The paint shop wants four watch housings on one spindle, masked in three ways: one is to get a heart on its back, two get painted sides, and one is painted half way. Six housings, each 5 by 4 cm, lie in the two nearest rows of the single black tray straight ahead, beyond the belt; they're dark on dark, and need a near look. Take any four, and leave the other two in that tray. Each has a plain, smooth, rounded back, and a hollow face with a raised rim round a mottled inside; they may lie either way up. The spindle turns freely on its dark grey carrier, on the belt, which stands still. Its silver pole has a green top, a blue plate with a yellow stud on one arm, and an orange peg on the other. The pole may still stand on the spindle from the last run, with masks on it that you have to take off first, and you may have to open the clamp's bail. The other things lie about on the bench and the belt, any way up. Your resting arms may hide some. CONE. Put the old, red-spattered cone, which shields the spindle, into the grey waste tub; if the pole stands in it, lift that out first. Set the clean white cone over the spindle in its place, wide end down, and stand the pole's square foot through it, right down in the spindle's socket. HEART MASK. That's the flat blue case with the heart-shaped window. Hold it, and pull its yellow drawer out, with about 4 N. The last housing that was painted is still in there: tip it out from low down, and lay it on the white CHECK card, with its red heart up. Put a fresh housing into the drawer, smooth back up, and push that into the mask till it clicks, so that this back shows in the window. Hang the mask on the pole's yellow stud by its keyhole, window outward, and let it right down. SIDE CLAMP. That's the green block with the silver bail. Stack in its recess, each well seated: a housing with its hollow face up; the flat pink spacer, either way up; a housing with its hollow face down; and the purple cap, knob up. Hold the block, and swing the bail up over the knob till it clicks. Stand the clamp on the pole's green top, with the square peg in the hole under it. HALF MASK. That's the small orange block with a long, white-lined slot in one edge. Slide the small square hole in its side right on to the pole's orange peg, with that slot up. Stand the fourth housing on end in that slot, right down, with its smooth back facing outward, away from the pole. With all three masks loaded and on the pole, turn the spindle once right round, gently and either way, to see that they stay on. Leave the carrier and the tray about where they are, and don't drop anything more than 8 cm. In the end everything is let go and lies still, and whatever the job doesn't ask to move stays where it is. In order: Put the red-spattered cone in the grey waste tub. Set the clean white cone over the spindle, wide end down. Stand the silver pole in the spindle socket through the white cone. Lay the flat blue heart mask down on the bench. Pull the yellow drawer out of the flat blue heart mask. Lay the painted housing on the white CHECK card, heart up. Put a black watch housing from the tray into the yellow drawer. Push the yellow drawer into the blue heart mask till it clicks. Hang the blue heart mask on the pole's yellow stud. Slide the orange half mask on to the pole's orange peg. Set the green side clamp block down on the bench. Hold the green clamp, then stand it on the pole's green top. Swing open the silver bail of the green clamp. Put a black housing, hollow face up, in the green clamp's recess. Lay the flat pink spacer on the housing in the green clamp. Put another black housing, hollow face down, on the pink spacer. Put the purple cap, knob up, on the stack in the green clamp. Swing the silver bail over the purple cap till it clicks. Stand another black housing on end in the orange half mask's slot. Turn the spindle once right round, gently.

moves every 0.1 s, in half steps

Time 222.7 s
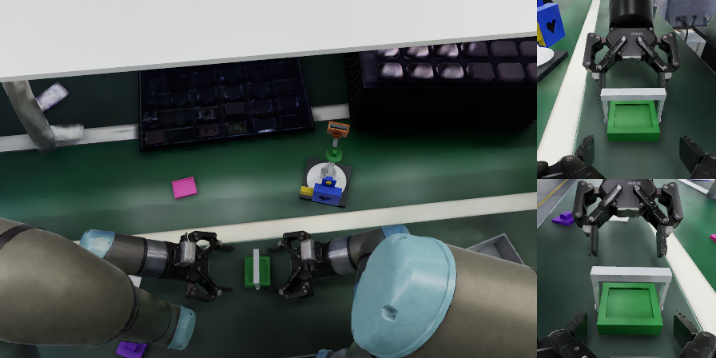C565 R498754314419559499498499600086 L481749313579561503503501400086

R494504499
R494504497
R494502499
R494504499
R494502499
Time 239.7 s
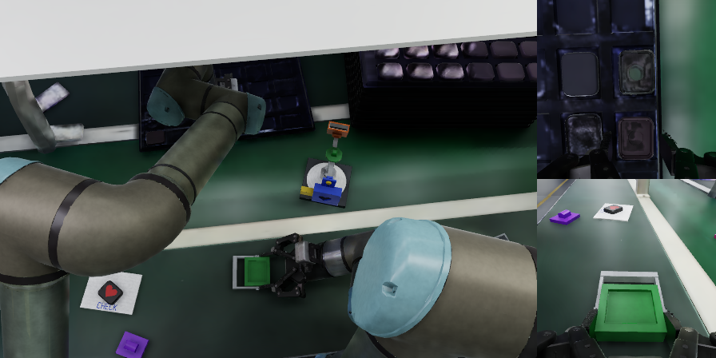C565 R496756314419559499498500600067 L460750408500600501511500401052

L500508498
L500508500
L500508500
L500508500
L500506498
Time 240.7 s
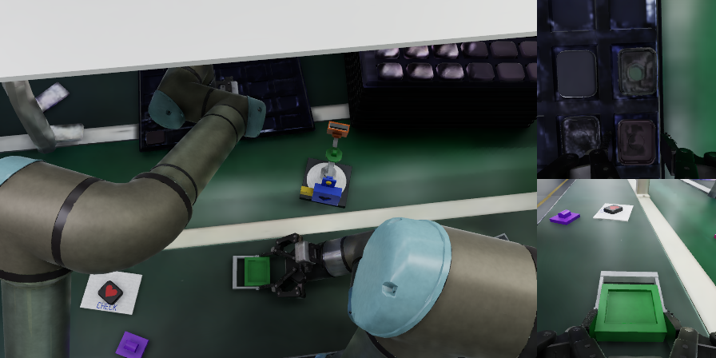C565 R496756314419559499498500600067 L461753408500600500511500401052

L500506500
hold
hold
hold
hold
L500500498500502502480
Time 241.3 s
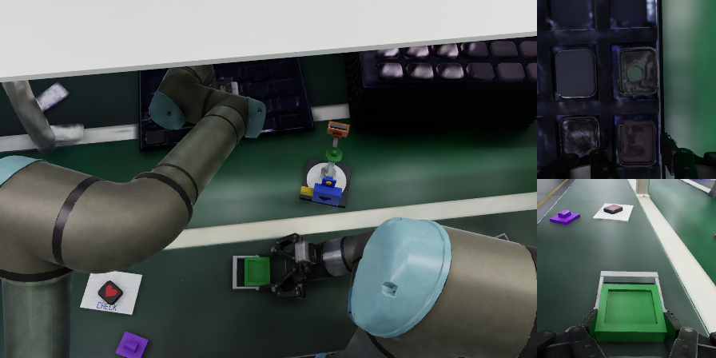C565 R496756314419559499498500600067 L461754408500600500511500401052

L500500498500502500480
L500500498500500500480
L500498500500500500493
L500468500500500500493
L500438500500500500493
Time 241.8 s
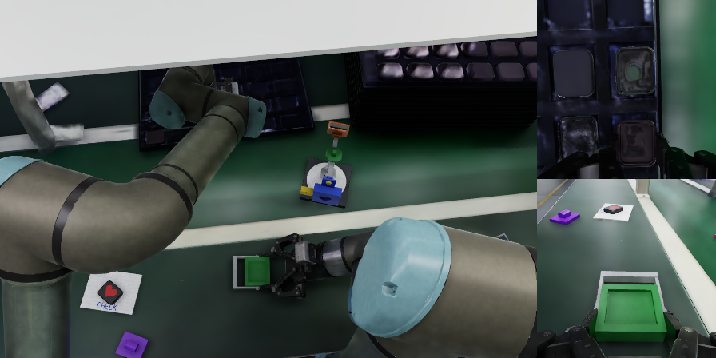C565 R496756314419559499498500600067 L461751407500600500511500401039

L502412502
L500412502
L500442502
L500472502
L500494502
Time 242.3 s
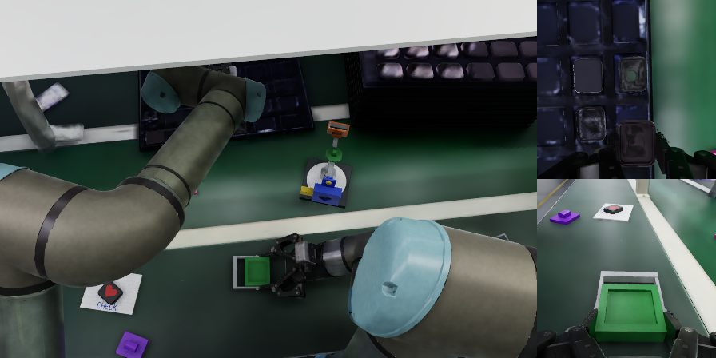C565 R496756314419559499498500600067 L461739408500600500511500401039

L500496502
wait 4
L507498493500504500490
L530498474500518500490
L560496441500534502490
L589496407500552502490
L603496376500566500490
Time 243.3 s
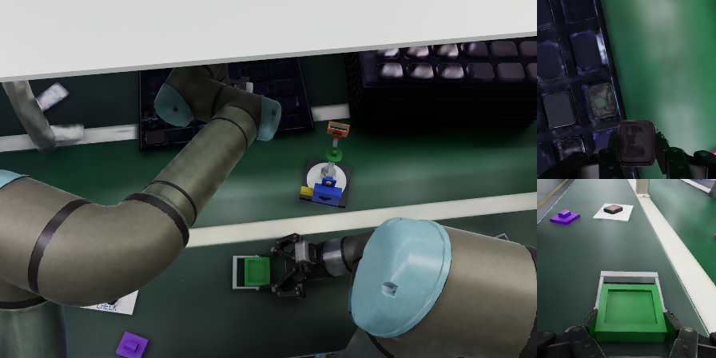C565 R496756314419559499498500600067 L472738396500600500488500401039

L608500349500580500490
L603504326500588500490
L593508308500594500490
L574514300498596500490
L554518299498596500490
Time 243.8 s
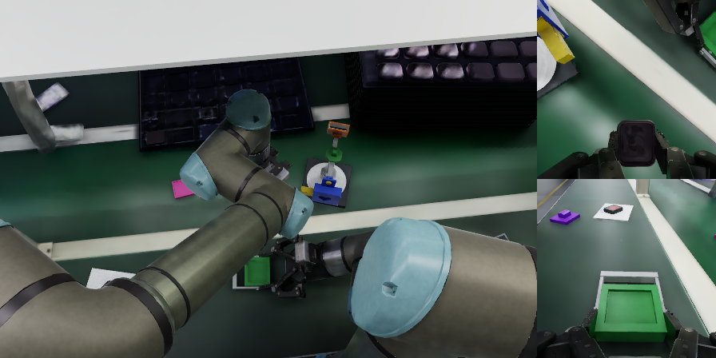C565 R496756314419559499498500600067 L493739355500600500426500433039

L533524307500592500490
L515526320500586500490
L500528343500578500490
L488526371500564500490
L486524403500548500490
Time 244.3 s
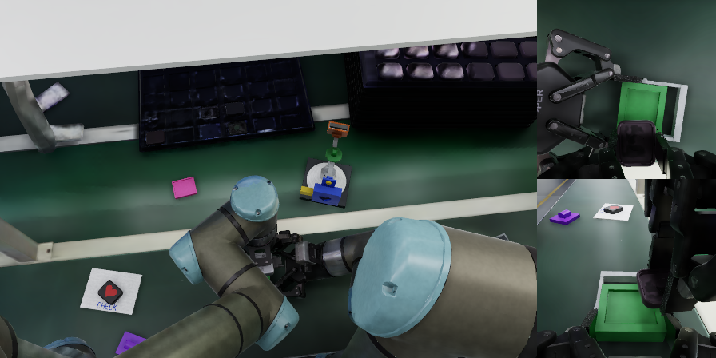C565 R496756314419559499498500600067 L494745319500600500401500488039

L490516440500530500490
L495508473500514500490
L499502494
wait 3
L500506498
L500510498
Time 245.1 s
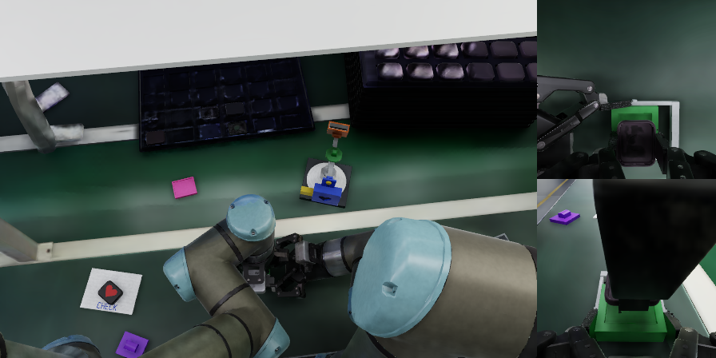C565 R496756314419559499498500600067 L494746313500600500400500498039

L500514498
L498514500
L498514500
L498512500
L498510498
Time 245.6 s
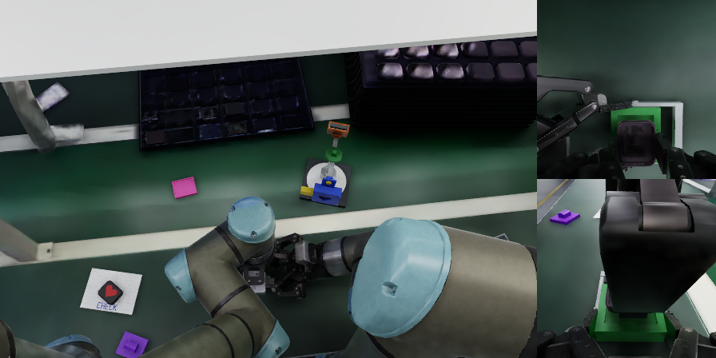C565 R496756314419559499498500600067 L494749314500600500400500498039

L498510498
L498510498
L500508500
L500508500
L498508498
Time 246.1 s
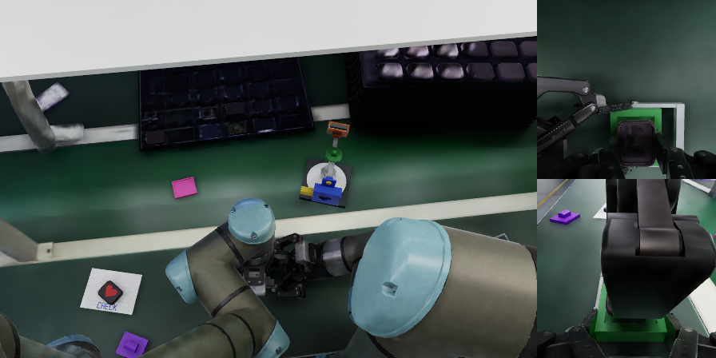C565 R496756314419559499498500600067 L494750313500600500400500498039

L498508498
L498508498
L500508500
L500508500
L498508498
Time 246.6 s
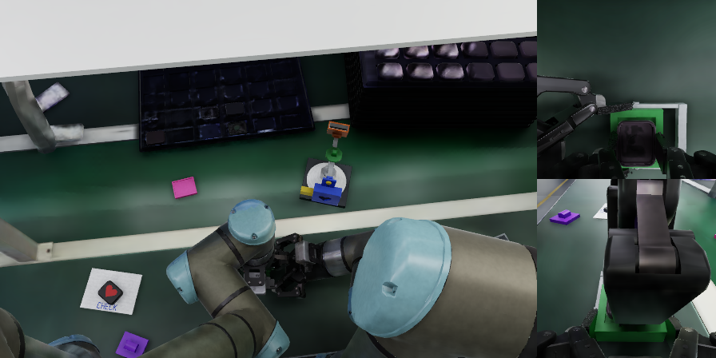C565 R496756314419559499498500600067 L494751314500600500400500498039

L498508498
L498506498
L500504500
hold
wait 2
L500502500500500502514
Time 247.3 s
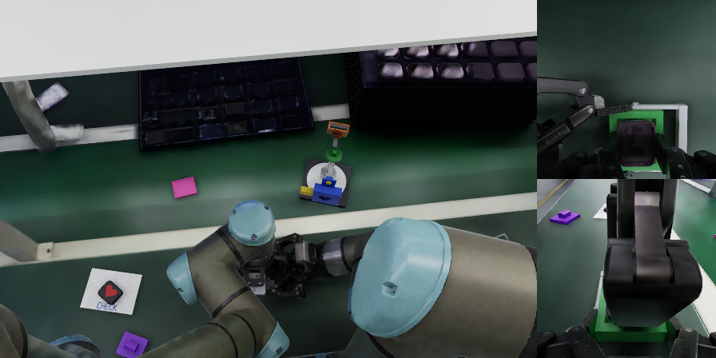C565 R496756314419559499498500600067 L494752313500600500400500498039

L500500500500500502510
L500500500500500502510
hold
L500454500
L500410500
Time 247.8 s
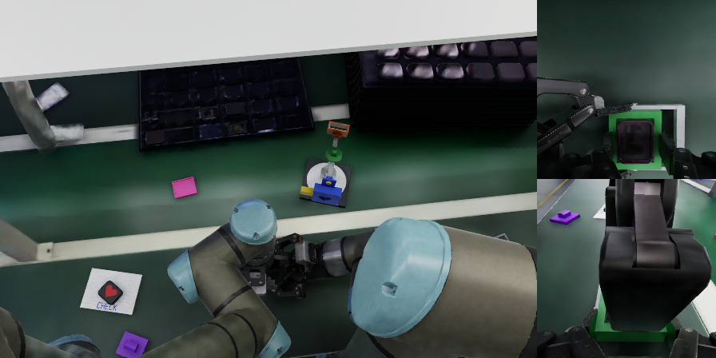C565 R496756314419559499498500600067 L493748313499600500400499498049

L502418500
L500466500
hold
hold
L494502513
L481502550500494500500
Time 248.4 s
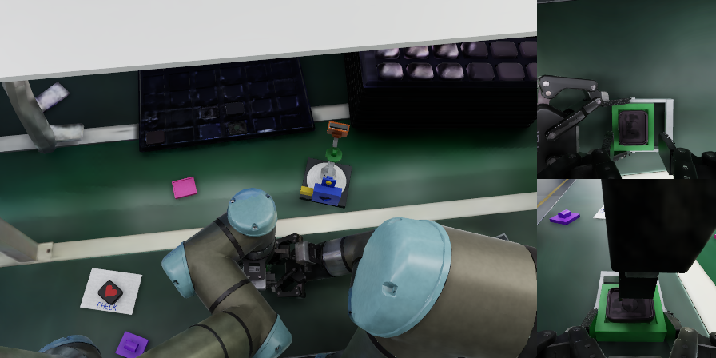C565 R496756314419559499498500600067 L493741315499600500400499498049

L458504603500488500500
L426508650500482498500
L392514678500478498500
L359522685500476500500
L336530676500476500500
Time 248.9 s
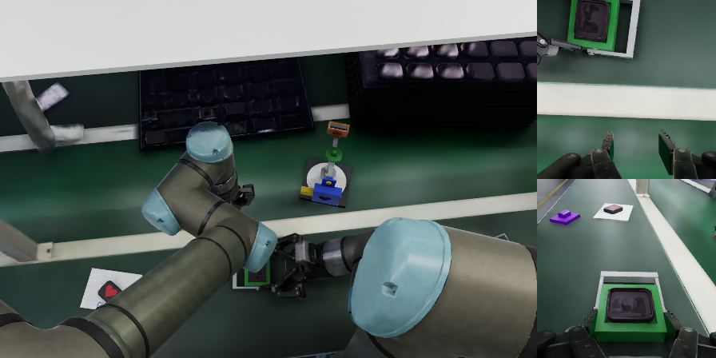C565 R496756314419559499498500600067 L471744350500600500402500482049

L329536651500480500500
L348532613500484500500
L396522569500490500500
L450510528
L487504506
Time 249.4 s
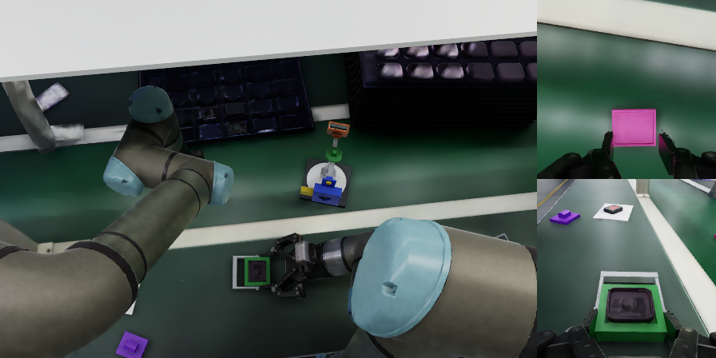C565 R496756314419559499498500600067 L446749369500600500404500473049

hold
hold
hold
L502508498500500500521
L502514496500500500521
L501518494500500500521
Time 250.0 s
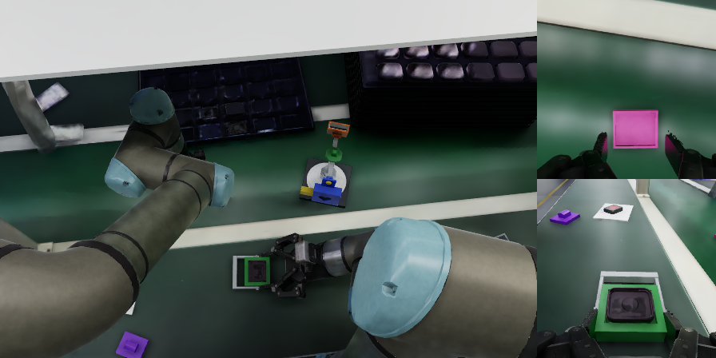C565 R496756314419559499498500600067 L446751369500600500404500473066

L501518494500500500509
L501518494
L501516496
L499514496
L500512498
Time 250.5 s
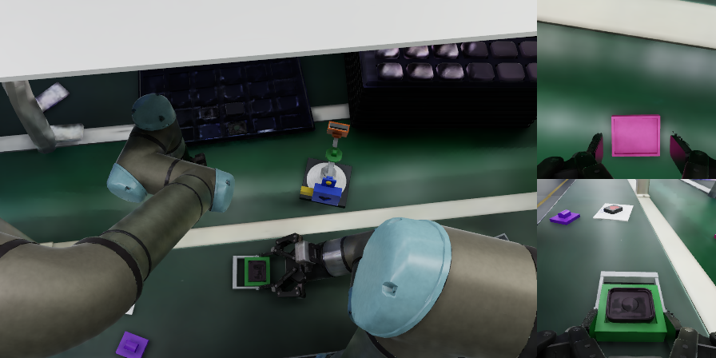C565 R496756314419559499498500600067 L446754368500600500404500473070

L500512498
L500510500
L498510498
L498510498
L498510498
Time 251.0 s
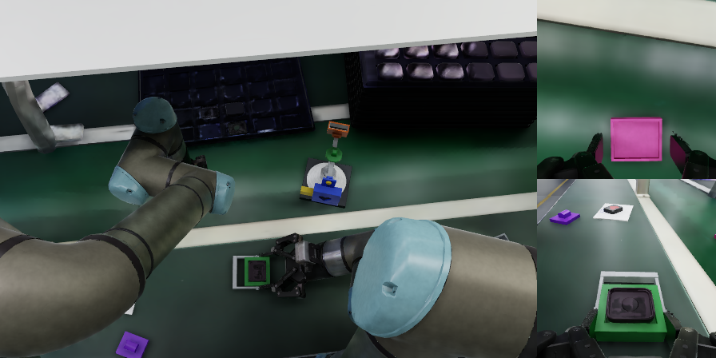C565 R496756314419559499498500600067 L447756368500600500404500473070

L500508500
L500506498
L500506498
L498506498
L498506500
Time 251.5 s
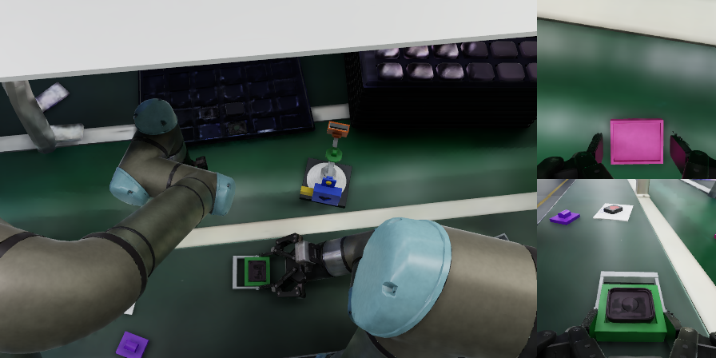C565 R496756314419559499498500600067 L447757368500600500404500473070

L498506500
L500506500
L500506500
L500506498
L498508498
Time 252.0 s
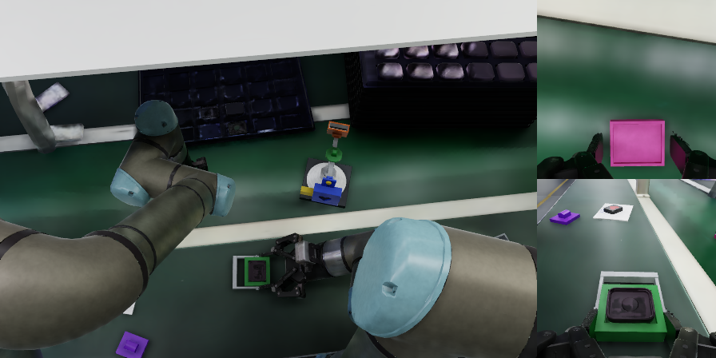C565 R496756314419559499498500600067 L447759368500600500404500473070

L498506498
L500504500
hold
hold
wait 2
L500500500500500500478
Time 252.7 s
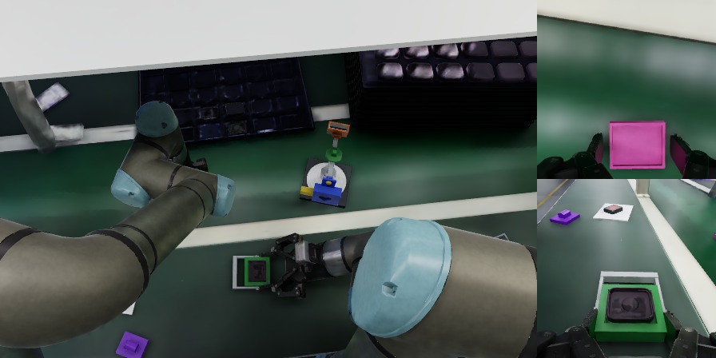C565 R496756314419559499498500600067 L447759368500600500404500473070

L500500500500500500478
L500500500500500500478
L500500500500500500492
L500500500500500500492
L500500500500500500492
L500474500
L500450500
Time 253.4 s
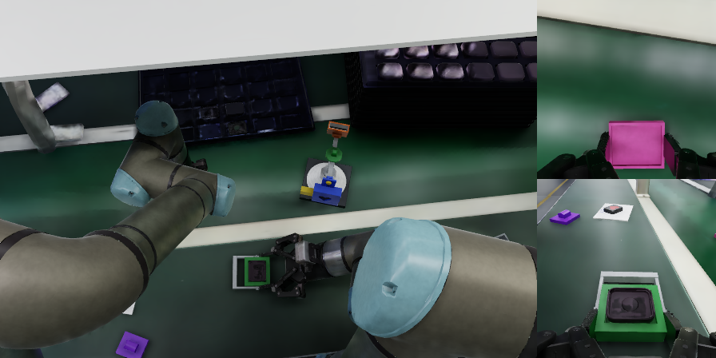C565 R496756314419559499498500600067 L446757368500600500404500473056

L500428500
L500428500
L500454500
L500478502
hold
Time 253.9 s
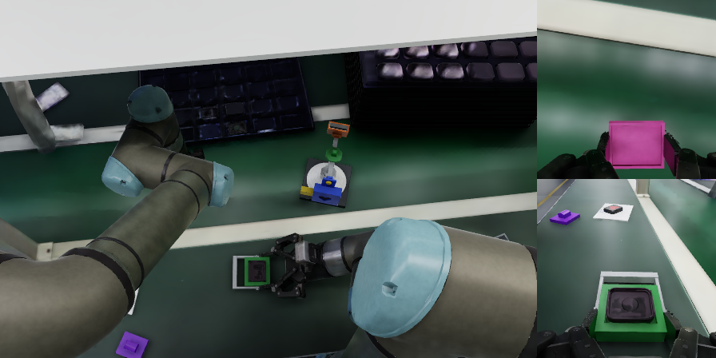C565 R496756314419559499498500600067 L447747368500600500404500473056

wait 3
L504498497500502500490
L518498488500512500490
L537496477500528500490
L557496463500544500490
L573494451500556500490
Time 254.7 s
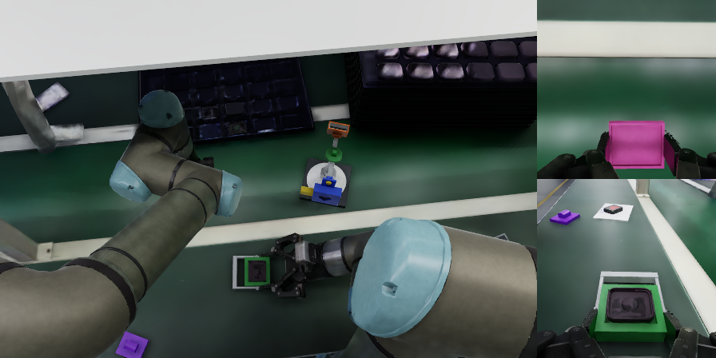C565 R496756314419559499498500600067 L454746363500600500400500492056

L585494438500564500490
L590492429500574500490
L591494419500580500490
L590494411500586500490
L587496404500590500490
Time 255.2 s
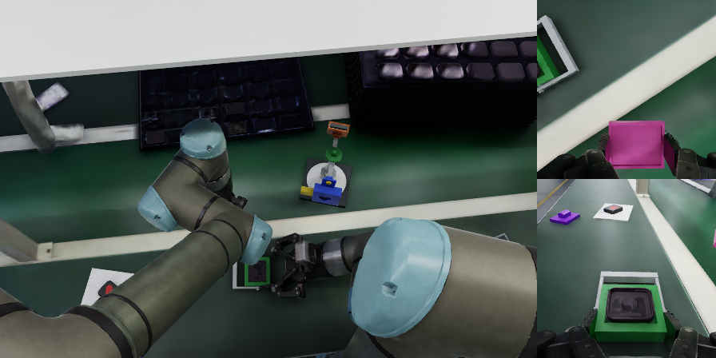C565 R496756314419559499498500600067 L474745346500600500414500551056

L581498404500590500490
L573500403500588500490
L563500405500584500490
L552500408500580500490
L541502417500574500490
